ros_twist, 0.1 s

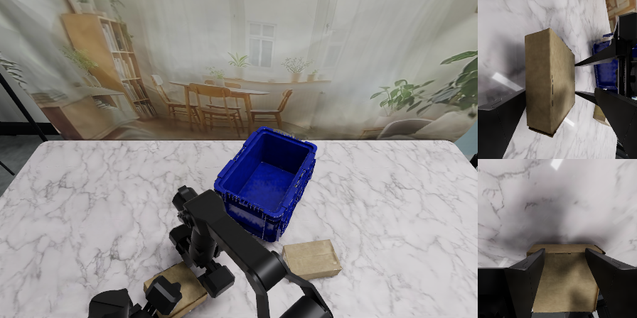R 328 99 40, -19 21 -96, -75 -66 0, 52. L 259 151 65, 69 -30 -66, 46 -52 72, 83. Camera 87 -10 707, 69 1 -73, 2 -100 0

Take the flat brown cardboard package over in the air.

right_twist: {linear: {x: 0.000, y: 0.000, z: 0.000}, angular: {x: 0.00, y: 0.00, z: 0.00}}
right_gripper: {position: 0.052}
left_twist: {linear: {x: 0.018, y: -0.009, z: -0.016}, angular: {x: 0.00, y: 0.00, z: 0.00}}
left_gripper: {position: 0.083}
